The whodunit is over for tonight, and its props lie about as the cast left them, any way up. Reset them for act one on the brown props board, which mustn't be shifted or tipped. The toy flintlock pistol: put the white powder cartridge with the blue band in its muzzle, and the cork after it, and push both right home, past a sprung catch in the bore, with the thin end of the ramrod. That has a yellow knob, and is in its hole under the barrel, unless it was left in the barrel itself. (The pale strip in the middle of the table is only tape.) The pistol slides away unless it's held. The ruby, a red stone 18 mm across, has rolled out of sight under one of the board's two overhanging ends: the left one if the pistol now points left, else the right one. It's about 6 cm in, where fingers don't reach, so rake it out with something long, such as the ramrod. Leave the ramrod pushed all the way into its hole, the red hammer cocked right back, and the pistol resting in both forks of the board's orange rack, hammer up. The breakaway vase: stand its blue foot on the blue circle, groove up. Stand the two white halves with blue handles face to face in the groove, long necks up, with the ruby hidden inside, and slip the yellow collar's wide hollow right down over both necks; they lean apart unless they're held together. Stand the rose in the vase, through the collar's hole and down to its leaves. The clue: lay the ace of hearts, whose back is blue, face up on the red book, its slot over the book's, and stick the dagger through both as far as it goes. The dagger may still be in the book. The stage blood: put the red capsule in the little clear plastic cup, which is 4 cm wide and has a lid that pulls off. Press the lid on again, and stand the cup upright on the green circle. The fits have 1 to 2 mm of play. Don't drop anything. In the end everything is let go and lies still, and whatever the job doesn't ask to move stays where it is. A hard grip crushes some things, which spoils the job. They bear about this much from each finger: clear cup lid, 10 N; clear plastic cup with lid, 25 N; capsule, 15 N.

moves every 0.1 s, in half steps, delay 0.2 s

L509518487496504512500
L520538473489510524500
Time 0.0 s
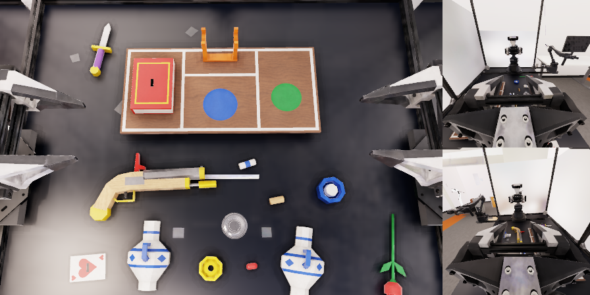C574 R541591283400496500500505600061 L460594280600496498498496400061

L527560450485516541500
L530568435482518551500
L523576428483518557500
L517580426483516560500
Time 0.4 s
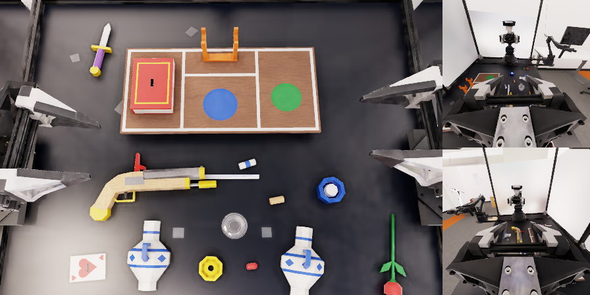C574 R541591283400496500500505600061 L463603275599514492494489401061

L505580426487514562500
L496578425489512562500
L482576427495510561500
L473574428499508562500
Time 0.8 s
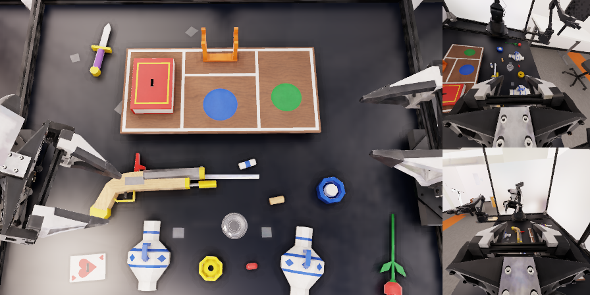C574 R541591283400496500500505600061 L464620262585549480492475404061

L463572436505506561500
L455568440509506562500
L445562447515504561500
L440556451516502559500
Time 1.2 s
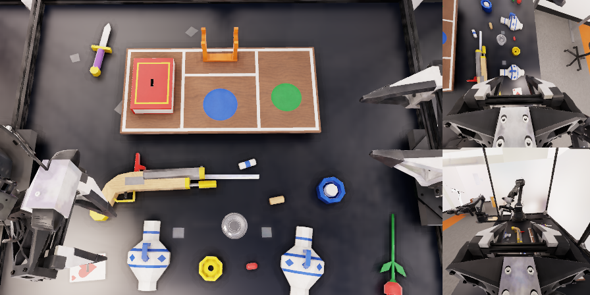C574 R541591283400496500500505600061 L458635251557579477499472404061

L438546459520500554500
L441538466522498548500
L447526474522498538500
L455518480521500533500
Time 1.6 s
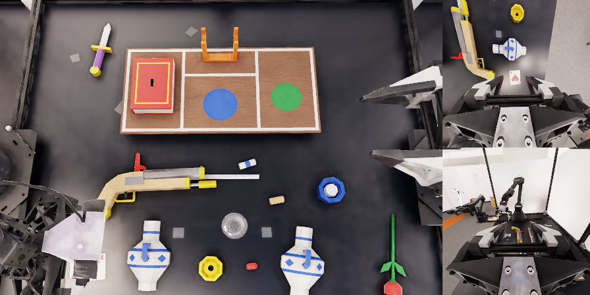C574 R541591283400496500500505600061 L446647243524596486507484402061

L471506486516500522500
L479502492511500516500
L490494493505500506500
L499492494
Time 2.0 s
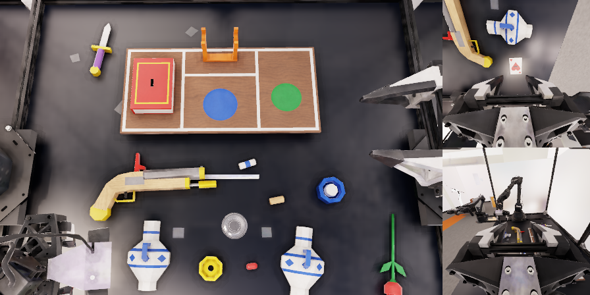C574 R541591283400496500500505600061 L437652240504600498509498400061

L505490494
L506490495
L505488496
L505488496
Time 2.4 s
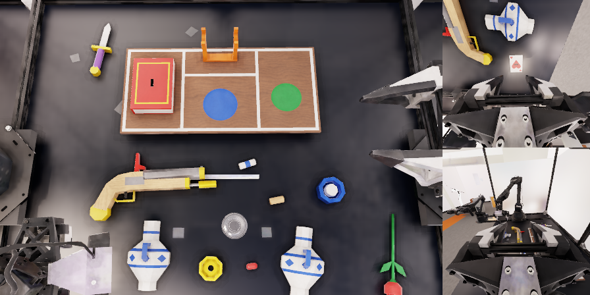C574 R541591283400496500500505600061 L436653240500600500509500400061

L504490495
L504492498
L503494500
L503496500
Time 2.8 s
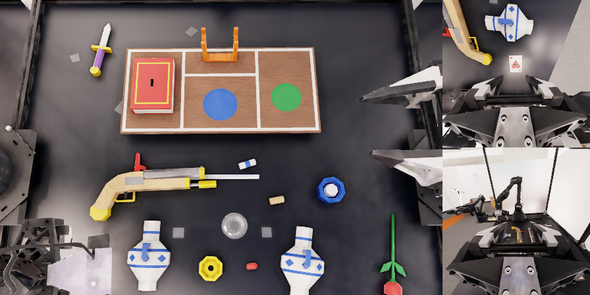C574 R541591283400496500500505600061 L436652240501600500509500400061

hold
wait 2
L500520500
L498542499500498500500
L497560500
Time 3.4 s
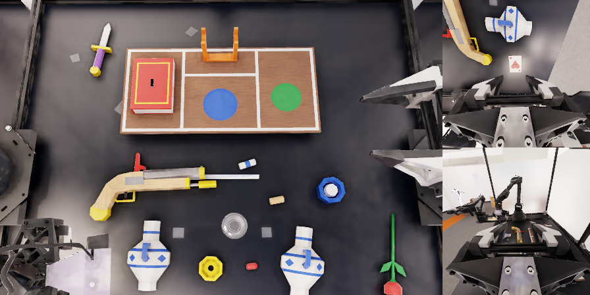C574 R541591283400496500500505600061 L437651239502600500509499400061

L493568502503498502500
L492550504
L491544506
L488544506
